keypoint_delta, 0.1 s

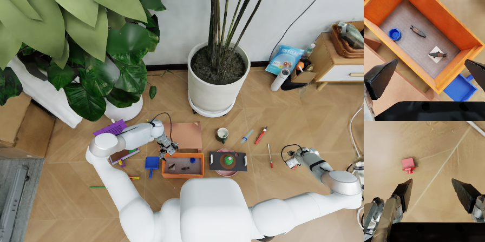R 735 1378 335, 25 95 19, -47 -6 88, 63. L -88 1297 335, 28 91 -31, -75 0 -66, 99. Camera 1506, -2 91 41, 100 2 0

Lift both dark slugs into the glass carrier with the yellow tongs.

R507513477511495508511499498 L500500500497499498503499504
